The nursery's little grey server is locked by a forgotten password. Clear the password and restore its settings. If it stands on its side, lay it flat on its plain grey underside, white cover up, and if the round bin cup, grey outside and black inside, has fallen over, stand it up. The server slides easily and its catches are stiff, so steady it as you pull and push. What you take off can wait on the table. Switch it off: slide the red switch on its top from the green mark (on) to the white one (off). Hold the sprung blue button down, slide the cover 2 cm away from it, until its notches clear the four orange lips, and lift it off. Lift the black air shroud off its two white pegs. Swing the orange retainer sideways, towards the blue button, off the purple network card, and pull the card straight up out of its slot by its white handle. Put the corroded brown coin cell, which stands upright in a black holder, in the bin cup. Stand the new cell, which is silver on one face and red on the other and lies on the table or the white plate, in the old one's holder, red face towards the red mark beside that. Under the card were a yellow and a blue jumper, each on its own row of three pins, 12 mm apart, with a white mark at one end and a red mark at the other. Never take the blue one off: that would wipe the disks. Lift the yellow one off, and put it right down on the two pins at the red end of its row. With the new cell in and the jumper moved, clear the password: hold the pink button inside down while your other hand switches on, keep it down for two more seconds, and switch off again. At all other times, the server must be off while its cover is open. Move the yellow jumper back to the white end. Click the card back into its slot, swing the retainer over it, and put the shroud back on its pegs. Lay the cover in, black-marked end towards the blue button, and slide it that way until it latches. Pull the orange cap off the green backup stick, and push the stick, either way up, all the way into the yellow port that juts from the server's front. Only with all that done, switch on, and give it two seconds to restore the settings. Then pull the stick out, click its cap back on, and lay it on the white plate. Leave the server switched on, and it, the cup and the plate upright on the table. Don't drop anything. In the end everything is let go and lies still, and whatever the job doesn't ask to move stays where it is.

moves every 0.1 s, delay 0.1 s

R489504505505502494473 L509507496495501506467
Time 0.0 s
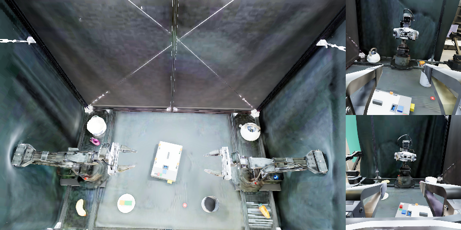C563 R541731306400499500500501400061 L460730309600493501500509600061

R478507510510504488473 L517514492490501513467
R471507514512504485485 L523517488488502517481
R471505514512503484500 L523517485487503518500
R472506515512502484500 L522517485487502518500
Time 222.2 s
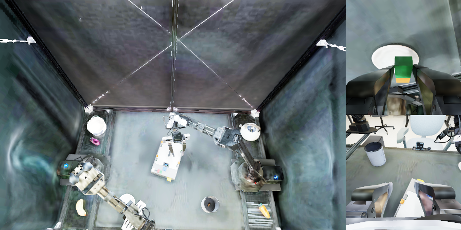C563 R512764322513553416599498514040 L445797255462590522552501585024

L490502497501497501490
L492501498
L494501501
L496501502
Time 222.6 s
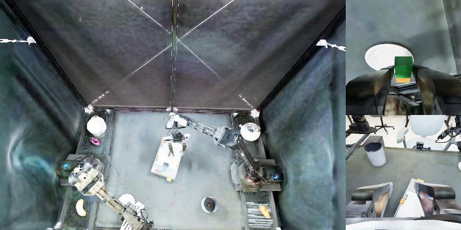C563 R512764322513553416599498514040 L443798253461589522550501586024

L496501503
L496501503
L497501502
L498500501
L498500501
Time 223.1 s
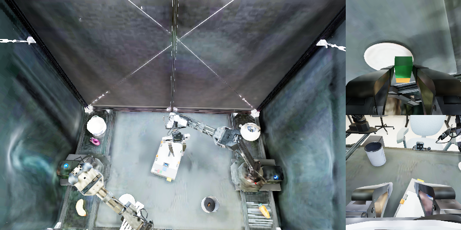C563 R512764322513553416599498514040 L442798254460589522550500587024

hold
hold
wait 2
L500505509
L501507516
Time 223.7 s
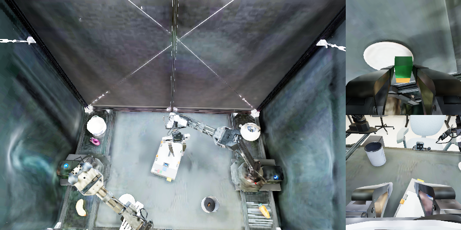C563 R512764322513553416599498514040 L441798254460589522550500587024

L501509519
L503508519
L503505515
L502506510
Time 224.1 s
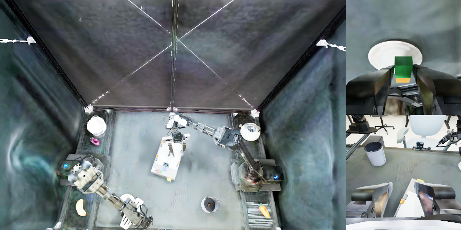C563 R512764322513553416599498514040 L441801260460589522550500587024

L502508507
L502509506
L503509506
L502511505
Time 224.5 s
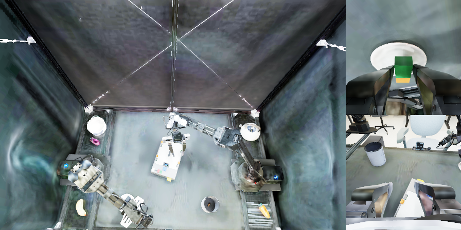C563 R512764322513553416599498514040 L442802260461590522550500587024

L501512505
L500510505
L501507504
L501505504
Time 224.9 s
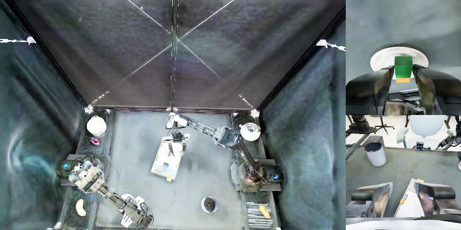C563 R512764322513553416599498514040 L442804261462590522550500587024

L501505504
L501504504
L501504504
L501503503
L501502502
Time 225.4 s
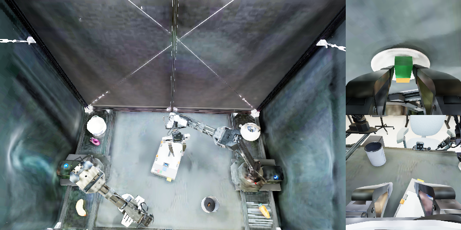C563 R512764322513553416599498514040 L442805261461589522550500587024

hold
hold
hold
hold
L500500500500500499514
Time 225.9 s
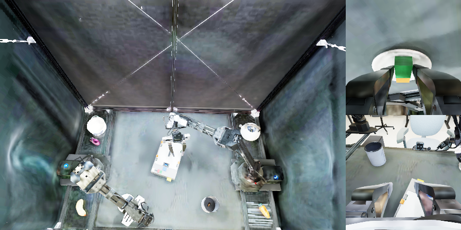C563 R512764322513553416599498514040 L442806262460589522550500587024

L500500500500500499513
L500499500500500500509
hold
hold
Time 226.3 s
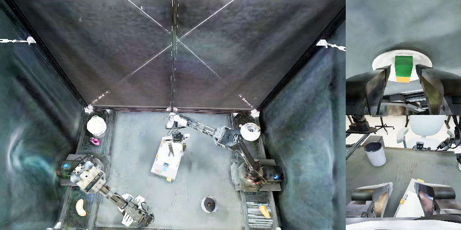C563 R512764322513553416599498514040 L442806262461589522550500587035

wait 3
L500491499
L500481500
L502469498
L506462496
L512453492
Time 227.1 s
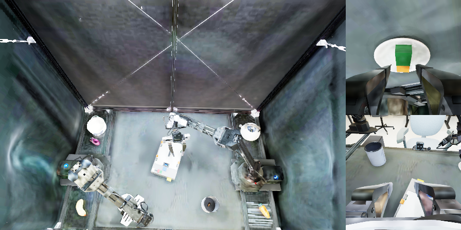C563 R512764322513553416599498514040 L442798262460589523550501586035

L516448490
L513463493
L507482497
L504494499
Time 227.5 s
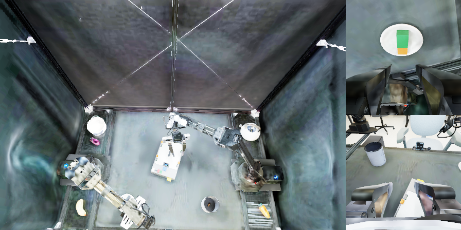C563 R512764322513553416599498514040 L445785260460589523551501586035

L504496498
L503496498
L503497498
L502498499
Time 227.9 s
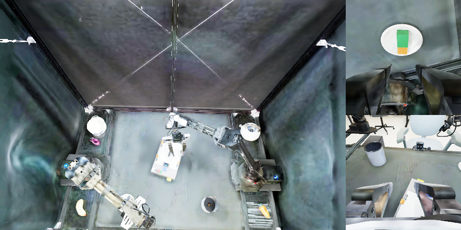C563 R512764322513553416599498514040 L445785259460589523550501586035

L502498500
L501498500
L501499500
hold
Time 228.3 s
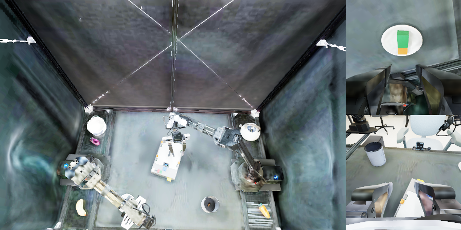C563 R512764322513553416599498514040 L446784259461589522550501587035

hold
hold
hold
hold
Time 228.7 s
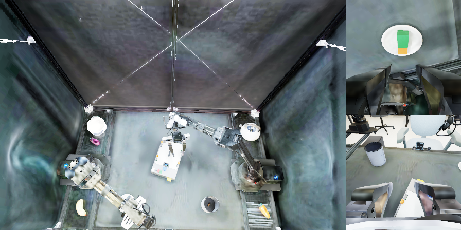C563 R512764322513553416599498514040 L446784259461589522550501587035

hold
hold
hold
hold
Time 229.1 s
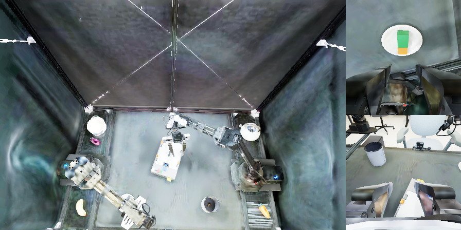C563 R512764322513553416599498514040 L446784259461589522550501587035

hold
hold
hold
hold
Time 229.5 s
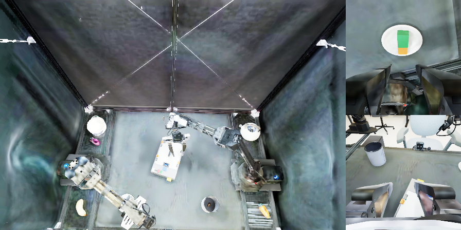C563 R512764322513553416599498514040 L446784259461589522550501587035

done
